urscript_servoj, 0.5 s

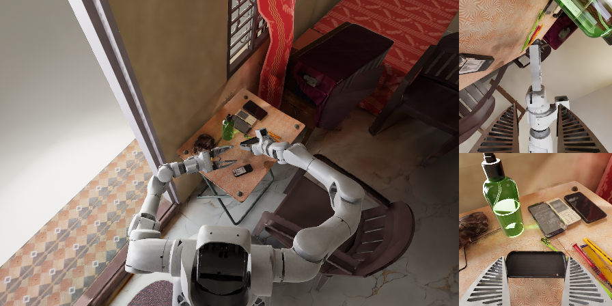R joints 18 -51 -88 -93 87 -31 -14, 679 -95 68, 57 37 -73, 51 -86 -4, 105. L joints 35 21 13 -57 -172 60 46, 550 -4 154, 38 -93 0, 65 26 72, 68. Camera -123 -3 1322, 50 1 -86, 7 -100 3
servoj([0.3130, -0.8822, -1.5401, -1.6148, 1.5261, -0.5398, -0.2435]) # right
rq_move(33) # right
servoj([0.6178, 0.3627, 0.2291, -0.9927, -3.0073, 1.0550, 0.7979]) # left
rq_move(110) # left

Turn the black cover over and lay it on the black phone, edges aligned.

servoj([0.1294, -1.1448, -1.4527, -1.7284, 1.4551, -0.2195, 0.0772]) # right
rq_move(41) # right
rq_move(109) # left
